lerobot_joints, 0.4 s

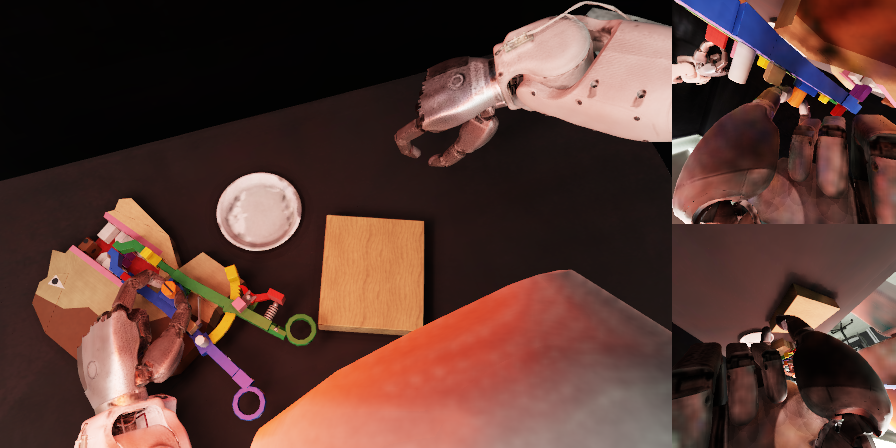R joints 92 -44 -25 68 -103 -12 39, 486 -196 118, -10 22 -97, -74 -66 -8, 15, tips -49 -81 194, -46 -102 194, -28 -77 96, -8 -81 89, 9 -88 81. L joints 42 -69 7 107 -87 -59 -16, 432 200 112, 60 -60 -52, 77 61 18, 16, tips -50 80 192, -49 107 193, -29 79 95, -10 81 92, 9 87 82. Camera 186 62 801, 34 -14 -93, -37 -93 0
{"right_j1.pos": 92.2, "right_j2.pos": -43.8, "right_j3.pos": -25.3, "right_j4.pos": 67.8, "right_j5.pos": -102.5, "right_j6.pos": -11.7, "right_j7.pos": 39.2, "right_grip.pos": 16, "right_thumb_x.pos": -49.1, "right_thumb_y.pos": -80.6, "right_thumb_z.pos": 194.2, "right_index_x.pos": -46.0, "right_index_y.pos": -102.5, "right_index_z.pos": 194.1, "right_middle_x.pos": -28.1, "right_middle_y.pos": -76.8, "right_middle_z.pos": 96.2, "right_ring_x.pos": -8.0, "right_ring_y.pos": -81.2, "right_ring_z.pos": 89.4, "right_little_x.pos": 9.5, "right_little_y.pos": -88.5, "right_little_z.pos": 80.7, "left_j1.pos": 42.1, "left_j2.pos": -68.9, "left_j3.pos": 6.7, "left_j4.pos": 106.6, "left_j5.pos": -87.2, "left_j6.pos": -58.5, "left_j7.pos": -15.8, "left_grip.pos": 17, "left_thumb_x.pos": -50.1, "left_thumb_y.pos": 80.2, "left_thumb_z.pos": 192.4, "left_index_x.pos": -49.3, "left_index_y.pos": 106.7, "left_index_z.pos": 193.2, "left_middle_x.pos": -28.7, "left_middle_y.pos": 78.7, "left_middle_z.pos": 95.4, "left_ring_x.pos": -9.7, "left_ring_y.pos": 80.8, "left_ring_z.pos": 91.6, "left_little_x.pos": 8.8, "left_little_y.pos": 87.5, "left_little_z.pos": 81.6}

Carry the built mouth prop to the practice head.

{"right_j1.pos": 92.2, "right_j2.pos": -43.8, "right_j3.pos": -25.3, "right_j4.pos": 67.8, "right_j5.pos": -102.5, "right_j6.pos": -11.7, "right_j7.pos": 39.2, "right_grip.pos": 18, "right_thumb_x.pos": -48.9, "right_thumb_y.pos": -81.0, "right_thumb_z.pos": 194.1, "right_index_x.pos": -45.9, "right_index_y.pos": -102.1, "right_index_z.pos": 194.0, "right_middle_x.pos": -28.0, "right_middle_y.pos": -76.6, "right_middle_z.pos": 96.3, "right_ring_x.pos": -8.0, "right_ring_y.pos": -81.2, "right_ring_z.pos": 89.5, "right_little_x.pos": 9.5, "right_little_y.pos": -88.5, "right_little_z.pos": 80.7, "left_j1.pos": 41.7, "left_j2.pos": -68.2, "left_j3.pos": 6.7, "left_j4.pos": 105.5, "left_j5.pos": -86.7, "left_j6.pos": -58.8, "left_j7.pos": -14.8, "left_grip.pos": 0, "left_thumb_x.pos": -50.1, "left_thumb_y.pos": 80.2, "left_thumb_z.pos": 192.4, "left_index_x.pos": -49.2, "left_index_y.pos": 106.5, "left_index_z.pos": 193.2, "left_middle_x.pos": -28.7, "left_middle_y.pos": 78.7, "left_middle_z.pos": 95.3, "left_ring_x.pos": -9.7, "left_ring_y.pos": 80.8, "left_ring_z.pos": 91.6, "left_little_x.pos": 8.8, "left_little_y.pos": 87.5, "left_little_z.pos": 81.6}
